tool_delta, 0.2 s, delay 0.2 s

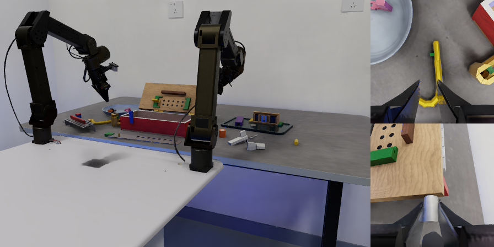R 100 219 1352, -45 55 70, 32 -64 70, 16. L -347 261 1412, 21 94 26, 49 13 -86, 20. Camera 371, 0 26 97, 100 1 0

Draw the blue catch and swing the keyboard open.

R458501544496500496484 L520445521507500464501
